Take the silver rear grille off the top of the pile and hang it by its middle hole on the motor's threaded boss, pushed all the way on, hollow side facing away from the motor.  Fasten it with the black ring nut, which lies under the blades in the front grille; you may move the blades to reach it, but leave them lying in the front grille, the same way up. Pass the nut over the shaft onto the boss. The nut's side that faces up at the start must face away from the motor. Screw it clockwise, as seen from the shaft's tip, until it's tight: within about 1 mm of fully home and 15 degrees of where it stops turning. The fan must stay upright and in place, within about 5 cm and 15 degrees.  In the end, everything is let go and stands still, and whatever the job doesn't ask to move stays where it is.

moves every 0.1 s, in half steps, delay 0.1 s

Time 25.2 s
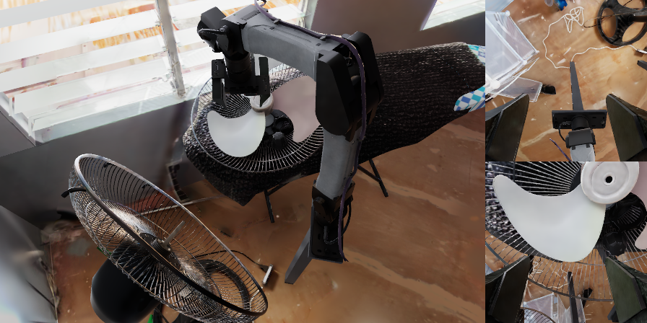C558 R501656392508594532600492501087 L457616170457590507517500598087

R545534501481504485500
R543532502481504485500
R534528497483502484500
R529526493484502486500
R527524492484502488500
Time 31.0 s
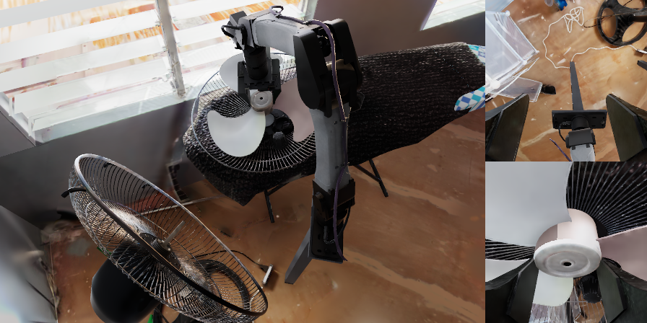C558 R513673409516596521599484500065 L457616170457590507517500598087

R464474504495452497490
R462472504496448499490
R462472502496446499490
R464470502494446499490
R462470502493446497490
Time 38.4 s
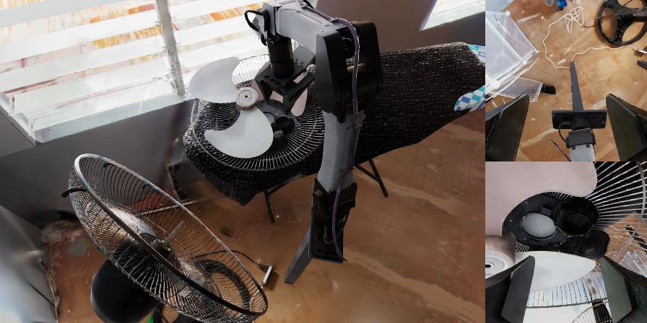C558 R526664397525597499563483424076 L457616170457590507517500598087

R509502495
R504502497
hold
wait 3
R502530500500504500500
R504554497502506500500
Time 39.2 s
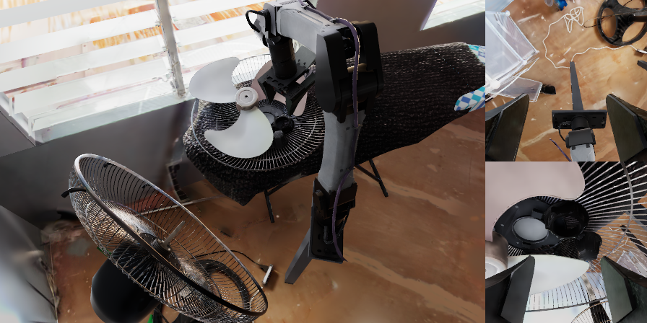C558 R528665395527596497562480424076 L457616170457590507517500598087

R502566502504508501500
R495558517511508504500
R490544528515506506500
R490538528515504506500
R490534524513502506500
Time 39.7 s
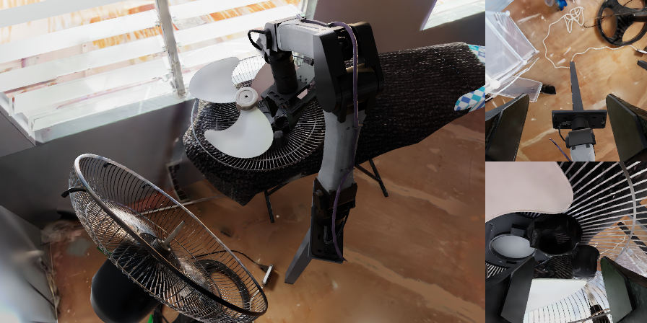C558 R530675392528596493559477422076 L457616170457590507517500598087

R491530524511502504500
R491522524511502504500
R491520522509502505500
R493522517507500503500
R494524515507500503500
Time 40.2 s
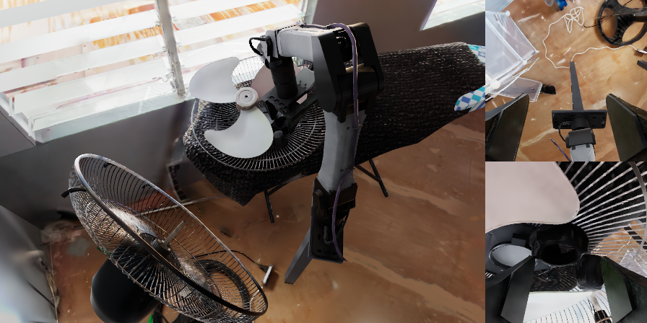C558 R530679392528596495558479421076 L457616170457590507517500598087

R492522515507500503500
R492520515507500503500
R493516517507500503500
R493514517507500503500
R493512517507500503500
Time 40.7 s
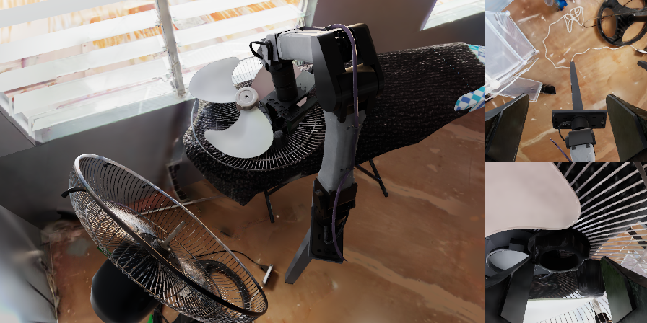C558 R530680392528596495558480421076 L457616170457590507517500598087

R492512515
R494510515
R494510515
R494508513
R495506509
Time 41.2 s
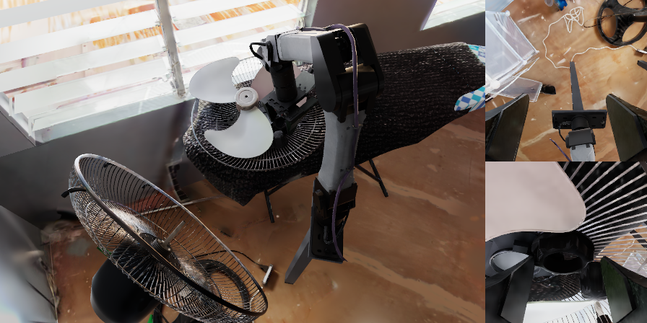C558 R530681393527596498558482421076 L457616170457590507517500598087

R497506505
R498504500
R500504498
R500504498
R500504498
R500504498
hold
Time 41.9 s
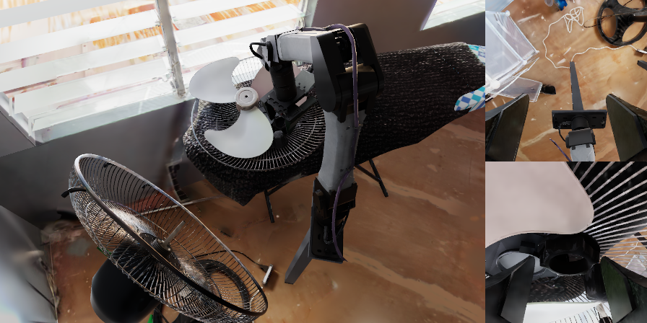C558 R529682394526596499558483421076 L457616170457590507517500598087

hold
hold
hold
R500500500498500500460
R500500500498500500460
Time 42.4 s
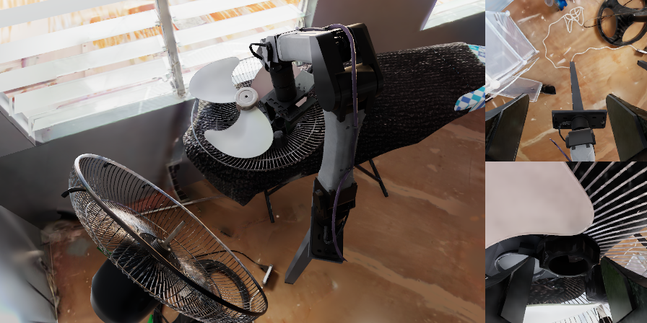C558 R529682394526596498558483421060 L457616170457590507517500598087

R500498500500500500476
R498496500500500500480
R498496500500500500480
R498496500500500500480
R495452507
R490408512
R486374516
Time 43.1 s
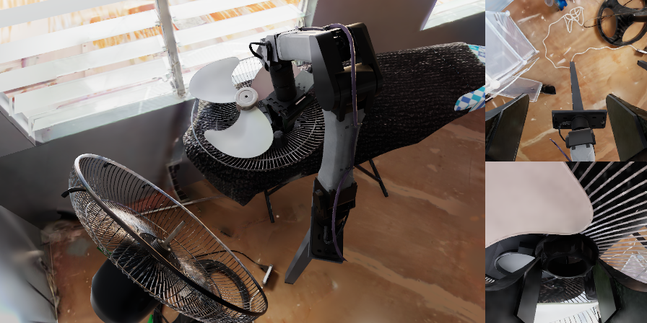C558 R529678396526596499558483421056 L457616170457590507517500598087

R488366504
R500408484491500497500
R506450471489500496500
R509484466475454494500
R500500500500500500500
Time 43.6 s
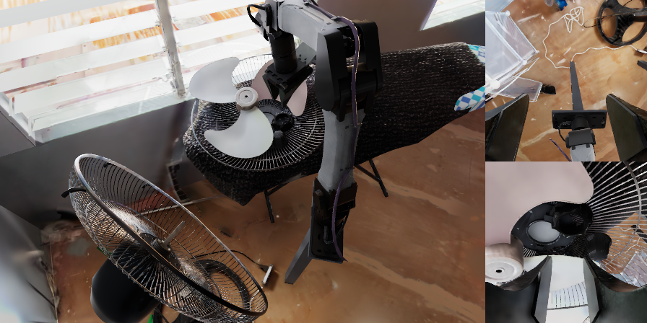C558 R528662399526597499560483422036 L457616170457590507517500598087

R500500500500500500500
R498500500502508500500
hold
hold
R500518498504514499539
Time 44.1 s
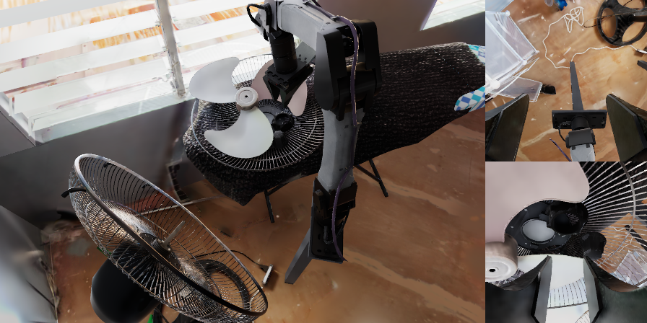C558 R527662399526597499560483422036 L457616170457590507517500598087

R501538496506528499539
R503562493508530501524
R502566498510528500500
R499556508512522502500
R496544515515518504500
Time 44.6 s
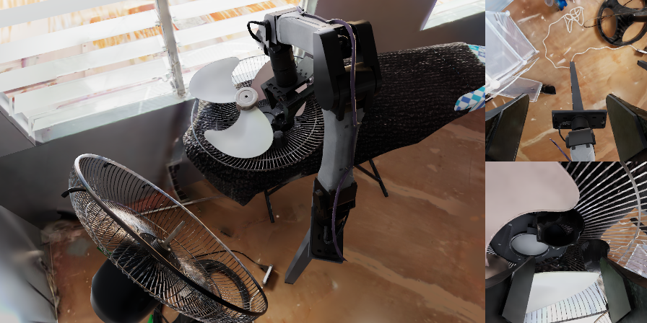C558 R529673395528596494548480415074 L457616170457590507517500598087

R497530517515512504500
R500528510510510502500
R500524510509506503500
R501522506507504503500
R503522504506504501500
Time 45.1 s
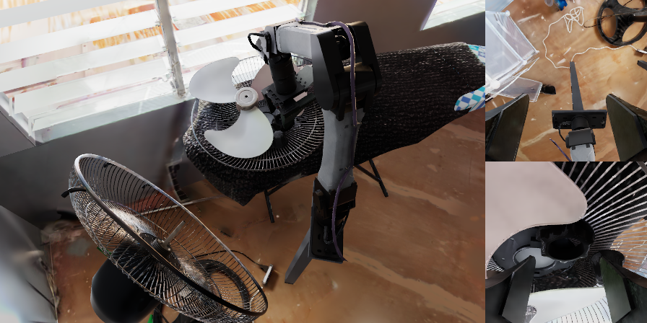C558 R528678396527596496544484412074 L457616170457590507517500598087

R504522501504504501500
R504522501
R503516504
R502514502
R502514502
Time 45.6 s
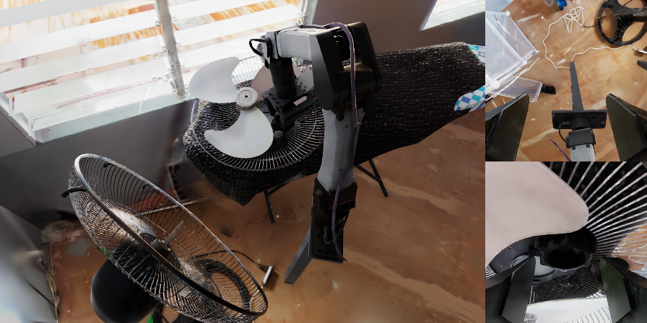C558 R529680396527596497543486411074 L457616170457590507517500598087

R502512500
R502510500
R502508500
R502508500
R504508499
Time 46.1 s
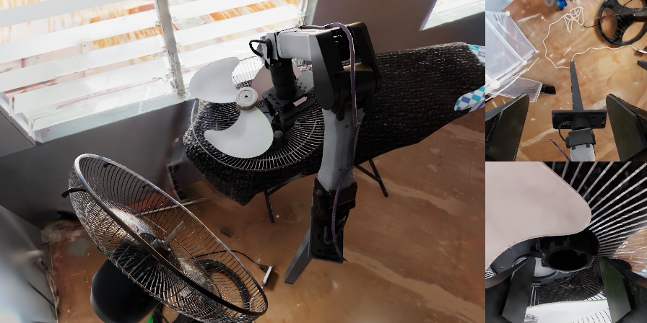C558 R529681396526596498543486411074 L457616170457590507517500598087

R502506500
hold
hold
hold
hold
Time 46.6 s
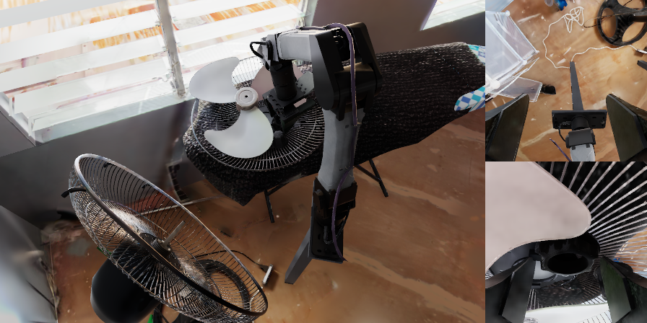C558 R529682396526596498543486411074 L457616170457590507517500598087

hold
R500500498500500500461
R502500498500500500461
R502500500500500500476
R500498500502500500480
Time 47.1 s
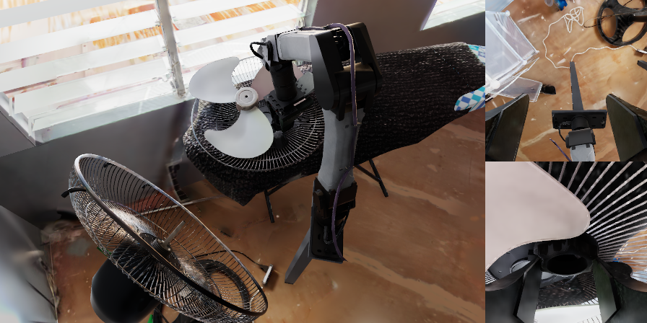C558 R529682396526596498542486411057 L457616170457590507517500598087

R500498502502500500480
R500498500500500500480
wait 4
R492486499
R485476496
R484460498
R488442502
R489420508
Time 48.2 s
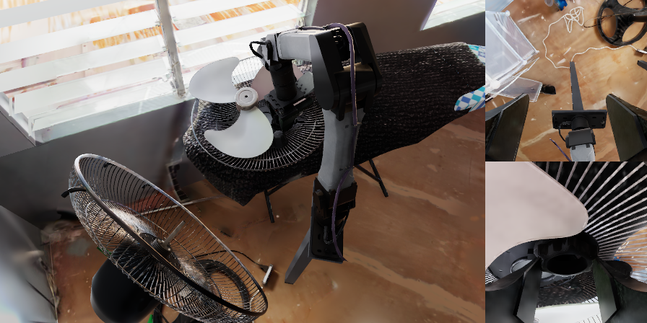C558 R528680397526596497541486410057 L457616170457590507517500598087

R495404505
R496392503
R499386496
R502414488484452498490
R505446479471406498490
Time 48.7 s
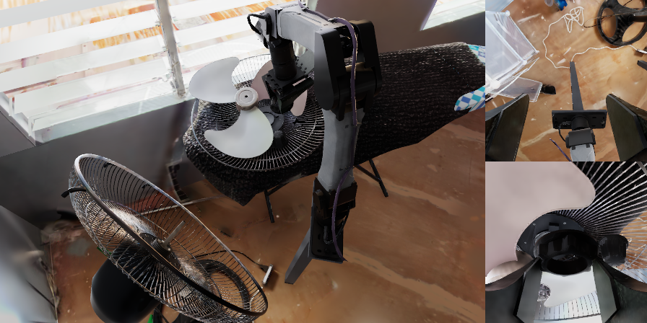C558 R526664402525597501544489411057 L457616170457590507517500598087

R506474475459368496490
R505488479453350495490
R502496484451340495490
R502494486451334495490
R502492488451332497490
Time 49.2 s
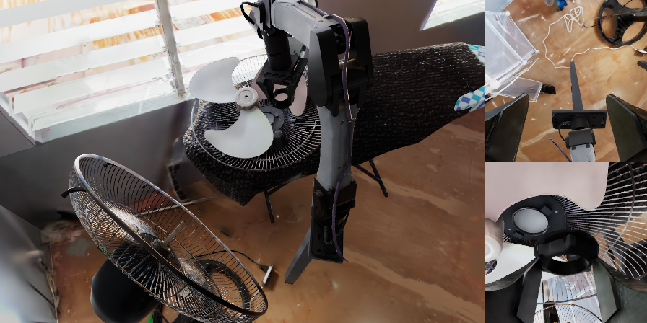C558 R527662399527596500593474476057 L457616170457590507517500598087

R501490494451332499490
R501492496449332500490
R502492498449332498490
R500494498449332500490
R499496496447332498490
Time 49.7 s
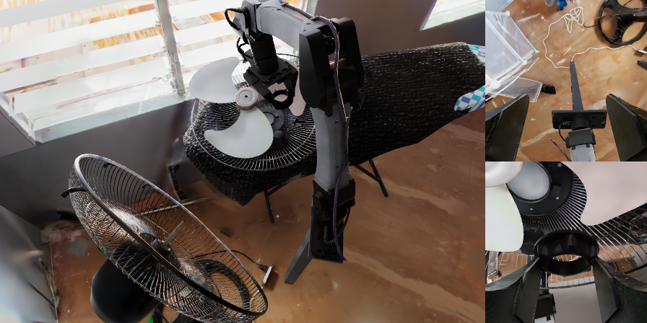C558 R526661399527596502568479570057 L457616170457590507517500598087

R501498494447332498490
R499496494449334500490
R495488497452334503490
R490482502455334507490
R461476486471374519490
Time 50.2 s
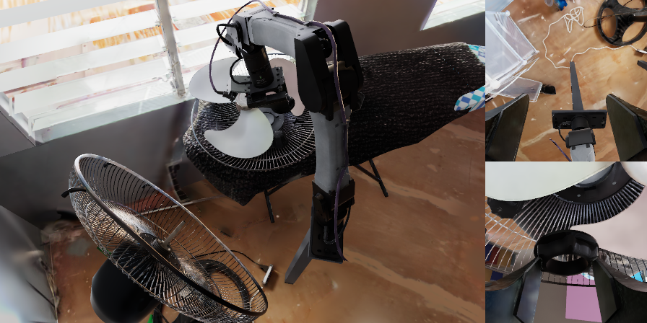C558 R529663396530595498479509597057 L457616170457590507517500598087

R436476467482414529490
R420476456491448536490
R413478447496464541490
R412482441497472545490
R423486447496478541490
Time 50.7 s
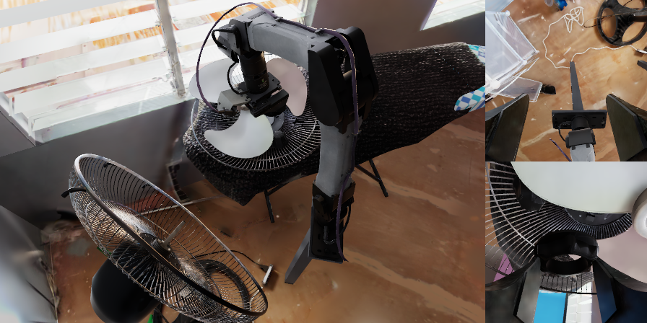C558 R519659389515599500443508582057 L457616170457590507517500598087

R421486447495480545490
R417486444495478547490
R425486449497480543490
R419480446497478545490
R417478444495476547490
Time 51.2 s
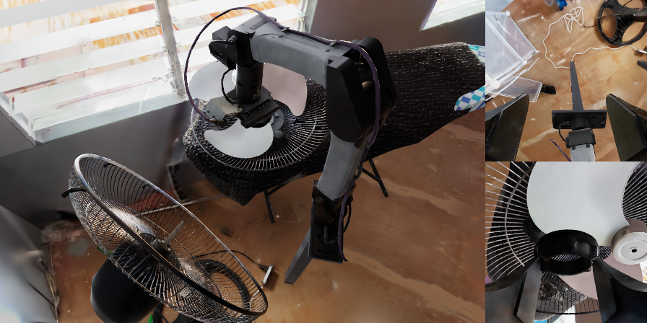C558 R508658379494600498435497576057 L457616170457590507517500598087

R425480449495478543490
R422476443495476545490
R420472438495474549490
R429474444495476543490
R426468439495474547490
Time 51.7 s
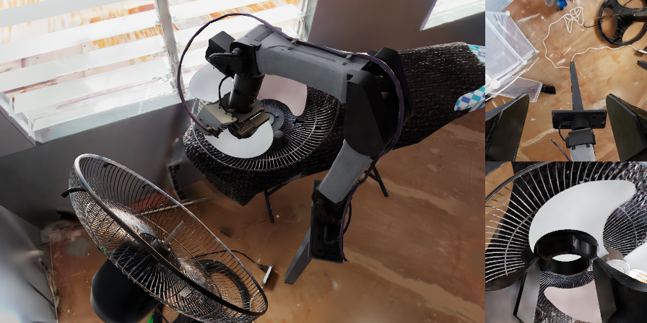C558 R498656368475596493428486568057 L457616170457590507517500598087

R423466435493472550490
R432470442495474543490
R431462436493472548490
R429458430493470550490
R438462437495474543490
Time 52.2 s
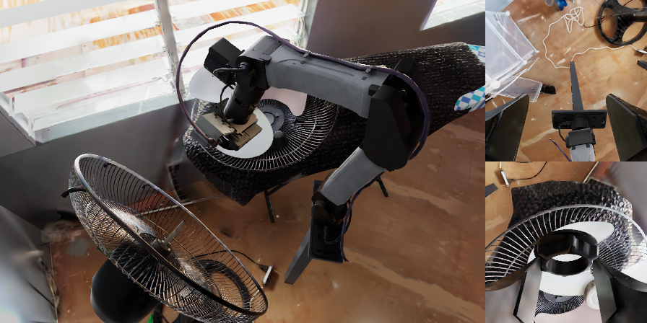C558 R491654358458590485424475560057 L457616170457590507517500598087

R437454431493470548490
R436452427491468550490
R445458434493472544490
R446450427493468548490
R445446421491466550490
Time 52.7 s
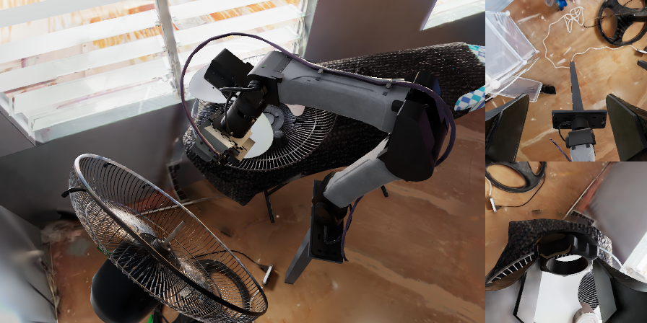C558 R485651346446580475422463551057 L457616170457590507517500598087

R453450430493470544490
R454444424491468546490
R457442418489466548490
R462448425491468544490
R465442418489466546490
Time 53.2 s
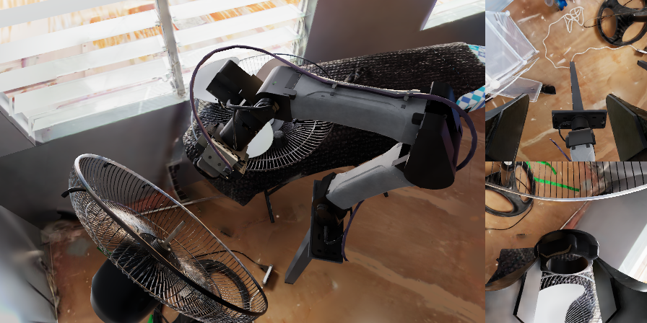C558 R481647333438568462422452541057 L457616170457590507517500598087

R467438414489464548490
R472444423490468542490
R477440417489466544490
R479440416487468545490
R483444418486468541490
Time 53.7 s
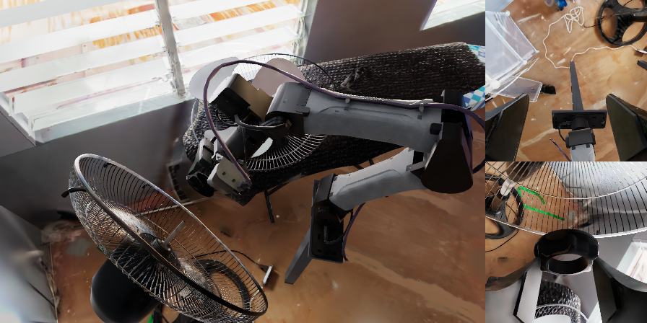C558 R479644321435556449425441531057 L457616170457590507517500598087

R482444426488472538490
R480446436489476536490
R483452440491478532490
R484452448490482530490
R483450456492484528490
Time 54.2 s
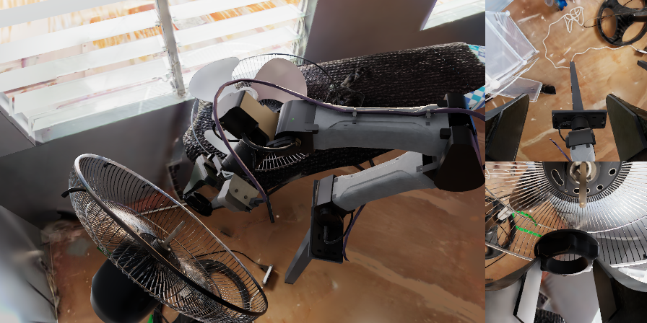C558 R478642311435546439429435526057 L457616170457590507517500598087

R486452462492484526490
R486454464494484525490
R490458463493484523490
R492460461493484523490
R493458465493486523490
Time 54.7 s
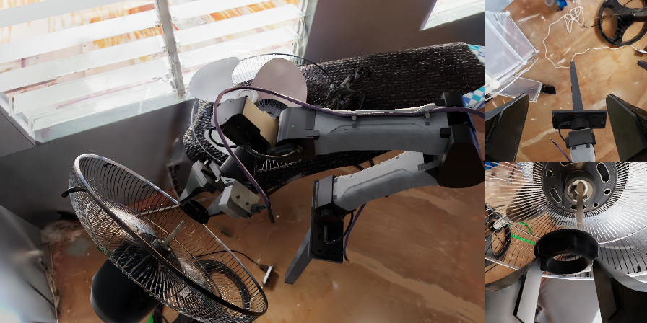C558 R477641307436543436430433525057 L457616170457590507517500598087

R492458473524470553490
R493458479555454583490
R493458481552458577490
R491454481535466559490
R489450481519478542490
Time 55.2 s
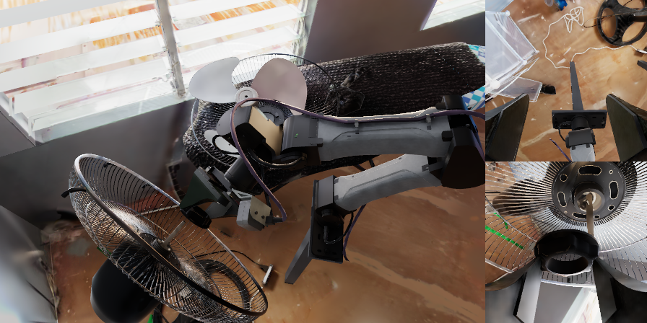C558 R477642306436542435445417501057 L457616170457590507517500598087

R491454481509482533490
R493456481504486528490
R493458481502486524490
R496464484499490520490
R496476488498492512490
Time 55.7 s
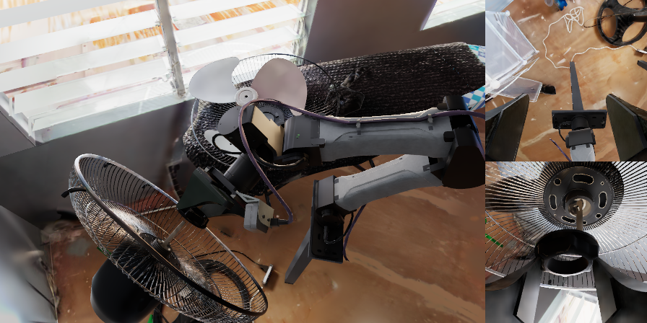C558 R476638304436537433455411494057 L457616170457590507517500598087

R499484494499496506490
R499496496
hold
hold
hold
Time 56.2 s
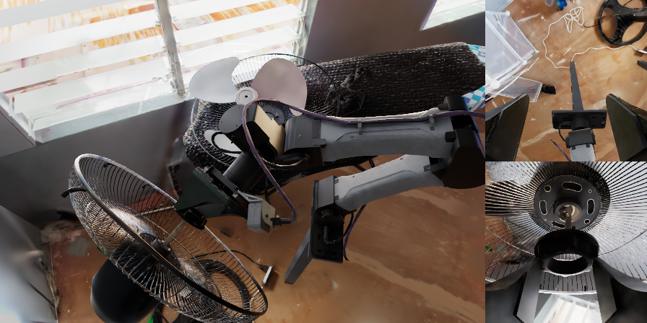C558 R476636303436535431458409493057 L457616170457590507517500598087

hold
R496502499507498507490
R491502495514494514490
R487506492519492519490
R487510496519494515490
R486516498516498512490
R482520501516500510490
R482522499515500508490
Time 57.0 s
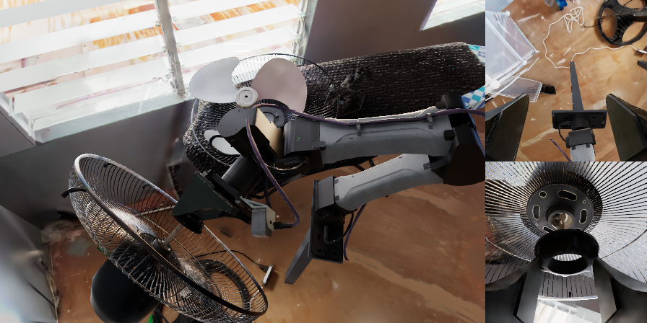C558 R475635300437533429470406483057 L457616170457590507517500598087

R480524499515502508490
R480524499516502510490
R480524499516502510490
R478522501515502508490
R478520501513504506490
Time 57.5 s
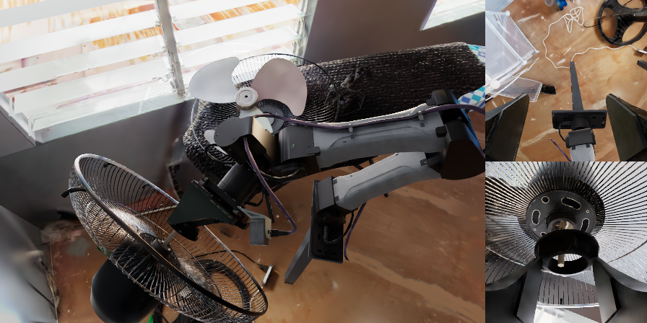C558 R472637297438534429476406476057 L457616170457590507517500598087

R480520501511504504490
R480520499509506503490
R480522499507506503490
R480524499506506501490
R480522499506506501490
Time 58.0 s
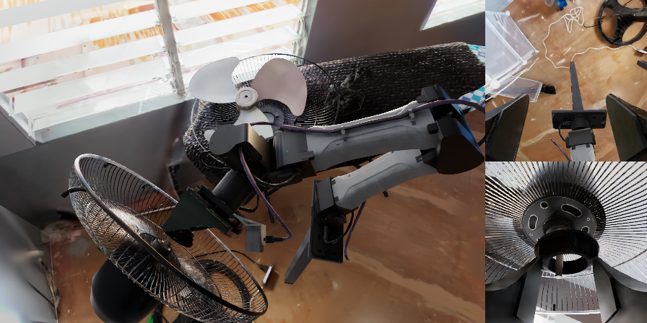C558 R470638295438534429480406472057 L457616170457590507517500598087

R480520499506506501490
R480520499506508501490
R480522499506508501490
R480524499506508501490
R478524501506508499490
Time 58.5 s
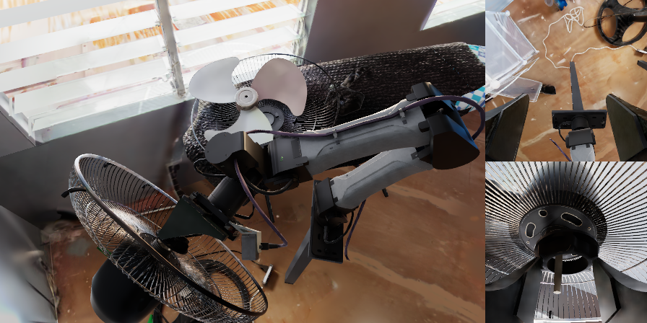C558 R468639292438534429483406470057 L457616170457590507517500598087

R480522503504508499490
R485518506504508499490
R489514508504508499490
R491518507504506497490
R493518507501506496490
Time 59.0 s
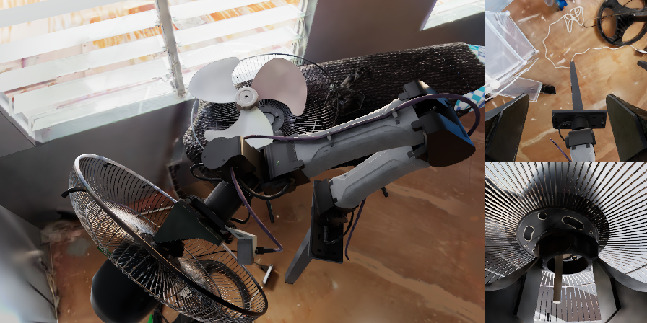C558 R467639291437534430484406469057 L457616170457590507517500598087

R493518507501506496490
R493518507501506496490
R495518507501504496490
R497512505
R500508502
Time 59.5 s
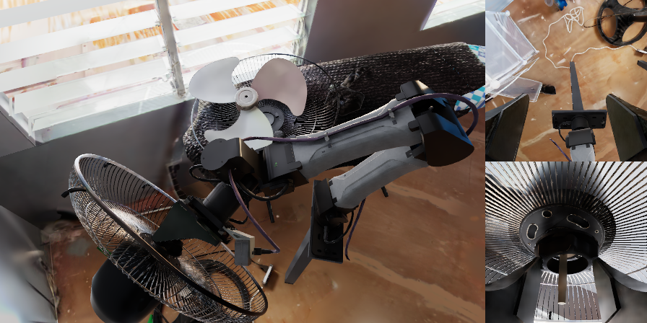C558 R465641292435535432483407469057 L457616170457590507517500598087

R502506502
R502506500
R502506500
R502504500
R502504500
R502504500
R502504500
R502502500
hold
R504502497
R504502497
R504502497
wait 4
R501504496
R501508492
R498508490
R498508490
R498510490
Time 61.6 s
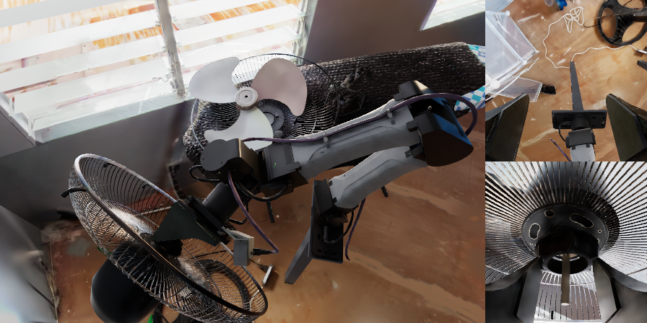C558 R465641293435535432482407469057 L457616170457590507517500598087

R498510490
R498510490485508482490
R498510488470516464490
R498510486456524450490
R496510484448526441490
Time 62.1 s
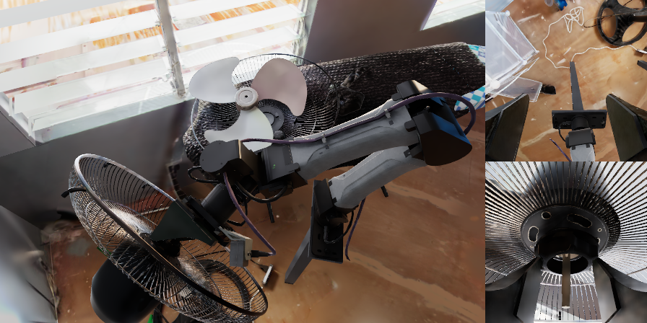C558 R465642292434534433472406481057 L457616170457590507517500598087

R496510484444528436490
R496510484443528434490
R496508484443530434490
R496506484443530434490
R498504486441530434490
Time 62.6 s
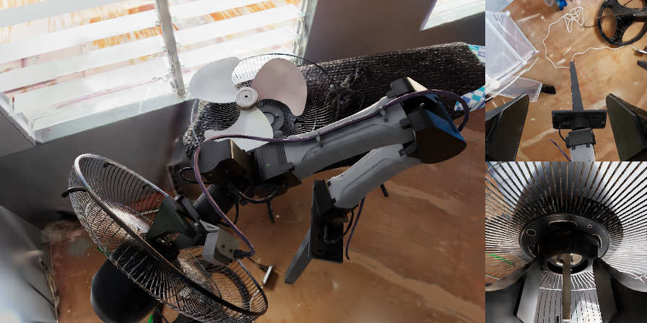C558 R464643291434534433440422519057 L457616170457590507517500598087

R496504484441530434490
R493506483441530434490
R491504481441528434490
R494504487441528434490
R498498490440528436490
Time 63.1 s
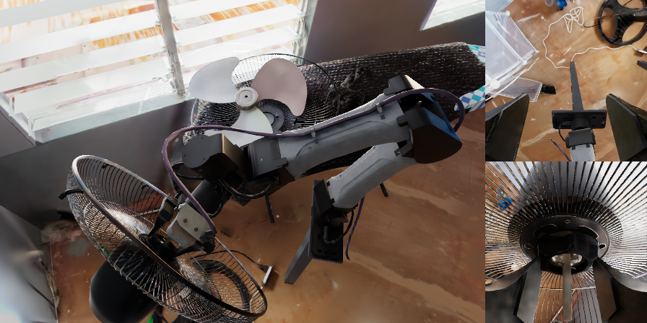C558 R464643290434535434425460553057 L457616170457590507517500598087

R499492492440530438490
R499494494440530436490
R500494498437532433490
R500492498437532431490
R501492496434532429490
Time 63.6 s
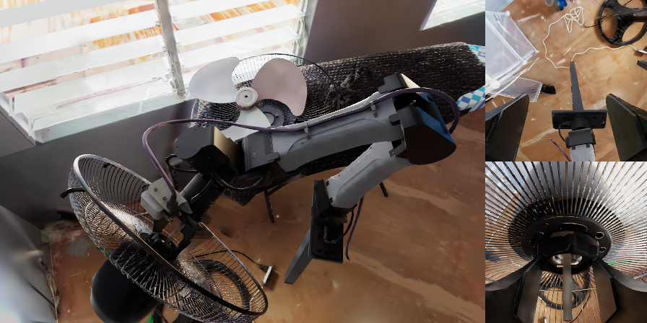C558 R464643290435535433430505571057 L457616170457590507517500598087

R499494494432534427490
R499492494432534427490
R497494492432534427490
R493494491434534429490
R500500500500500500490
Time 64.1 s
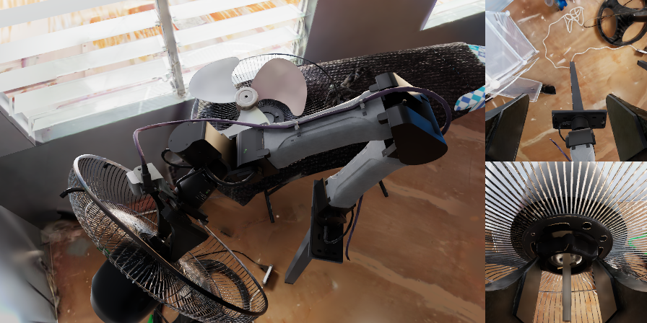C558 R465643290437536431449548572057 L457616170457590507517500598087

R500500500500500500490
R495498505507498509480
R495498507507500507480
R495498505507500507480
R495498505507500507522
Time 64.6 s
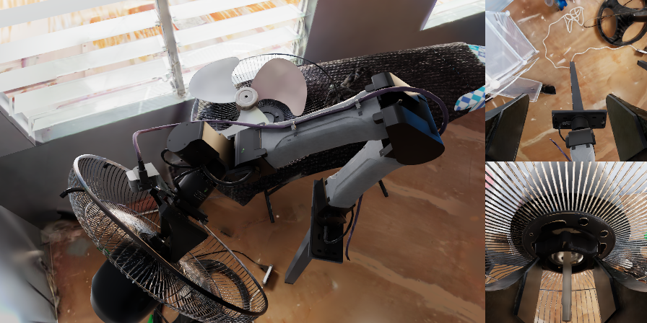C558 R465643289437536431452552570056 L457616170457590507517500598087

R495498505507500507522
R495498505505500507518
R493496505505502507500
R493494505503502506500
R494494503
